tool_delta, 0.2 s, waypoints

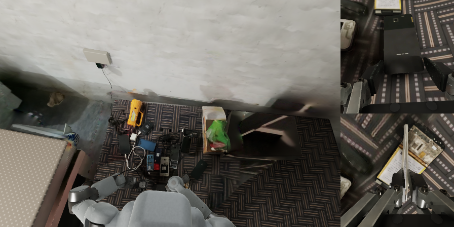R 112 1556 195, 17 98 7, 58 -4 -81, 10. L -87 1605 175, 77 64 -10, -4 -11 -99, 63. Camera 1587, 2 90 44, 100 -2 0

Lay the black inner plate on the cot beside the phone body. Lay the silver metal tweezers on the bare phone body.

R500501507500500501494 L493505503499499500494
